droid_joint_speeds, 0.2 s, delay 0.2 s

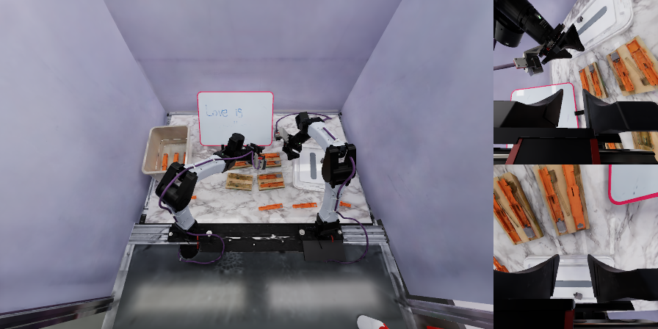R joints 9 117 96 -61 -26 -70, 400 -193 80, 4 46 -89, 99 -15 -3, 62. L joints -36 99 60 10 36 69, 353 -41 152, 22 -89 -39, -68 14 -72, 44. Camera -169 40 957, 49 0 -87, -1 -100 0

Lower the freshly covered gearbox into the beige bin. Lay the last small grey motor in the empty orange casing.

[-0.82, -0.08, -0.20, -0.03, -0.26, -0.24, 0.27, 0.03, 0.98, 1.61, -1.27, -0.06, -0.47, 0.48]
